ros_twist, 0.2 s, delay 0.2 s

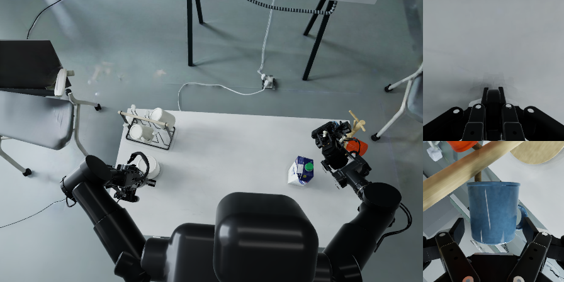R 571 -432 146, 77 -29 -58, -25 69 -68, 81. L 329 370 21, 21 0 -98, 19 98 4, 15. Camera -9 49 1222, 42 3 -91, 5 -100 -1

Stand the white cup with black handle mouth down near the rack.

right_twist: {linear: {x: 0.006, y: 0.005, z: 0.006}, angular: {x: 0.03, y: 0.00, z: 0.00}}
right_gripper: {position: 0.039}
left_twist: {linear: {x: 0.003, y: 0.001, z: 0.001}, angular: {x: 0.04, y: -0.04, z: 0.01}}
left_gripper: {position: 0.049}
